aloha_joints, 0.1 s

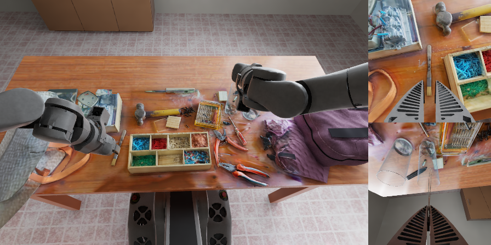R joints 36 -30 -151 -110 -32 -30 46, 716 -232 226, 78 -20 -60, 26 97 1, 2. L joints -10 64 117 -108 -131 42 44, 486 252 57, 21 -3 -98, -18 -98 -1, 27. Camera 188 22 742, 52 -5 -85, -4 -100 3
[-0.177, 1.118, 2.051, -1.890, -2.294, 0.727, 0.769, 0.22, 0.620, -0.516, -2.641, -1.926, -0.567, -0.519, 0.808, 0.02]

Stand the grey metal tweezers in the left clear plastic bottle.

[-0.177, 1.118, 2.051, -1.890, -2.294, 0.727, 0.769, 0.22, 0.582, -0.506, -2.647, -1.914, -0.575, -0.541, 0.803, 0.00]
